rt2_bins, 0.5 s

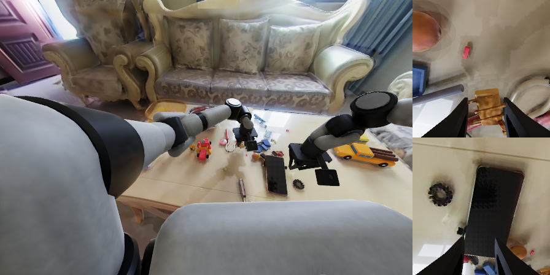R 310 -267 128, 0 1 -100, 7 100 1, 29. L 500 -130 36, 0 -2 -100, -8 100 -2, 34. Base. Camera 65 61 538, 70 -2 -72, -2 -100 0

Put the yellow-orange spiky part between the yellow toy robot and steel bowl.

0 128 128 128 128 128 128 171 137 184 154 119 129 123 176 128 128 128
